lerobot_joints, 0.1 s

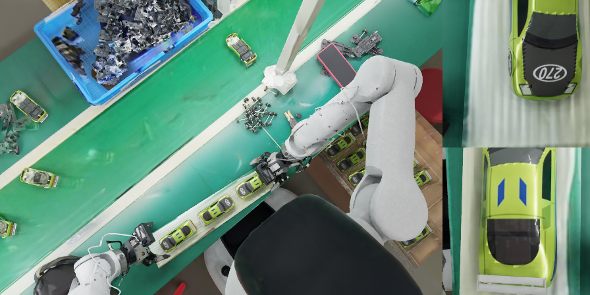R joints -164 44 102 -111 -33 -5 -22, 208 -143 22, -2 75 -66, 99 -10 -14, 113. L joints 17 -28 26 -79 72 -48 36, 270 267 25, -20 -73 -65, -98 9 20, 112. Camera 244 13 1168, 12 -10 -99, -64 -77 0
{"right_j1.pos": -164.2, "right_j2.pos": 44.3, "right_j3.pos": 101.9, "right_j4.pos": -111.4, "right_j5.pos": -32.9, "right_j6.pos": -5.0, "right_j7.pos": -22.2, "right_grip.pos": 94, "left_j1.pos": 16.9, "left_j2.pos": -27.7, "left_j3.pos": 26.2, "left_j4.pos": -78.6, "left_j5.pos": 72.0, "left_j6.pos": -47.9, "left_j7.pos": 35.7, "left_grip.pos": 94}

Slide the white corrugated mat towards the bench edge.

{"right_j1.pos": -164.2, "right_j2.pos": 44.5, "right_j3.pos": 101.5, "right_j4.pos": -111.5, "right_j5.pos": -32.7, "right_j6.pos": -5.3, "right_j7.pos": -21.7, "right_grip.pos": 93, "left_j1.pos": 17.3, "left_j2.pos": -27.7, "left_j3.pos": 26.6, "left_j4.pos": -78.8, "left_j5.pos": 72.2, "left_j6.pos": -48.0, "left_j7.pos": 35.3, "left_grip.pos": 93}
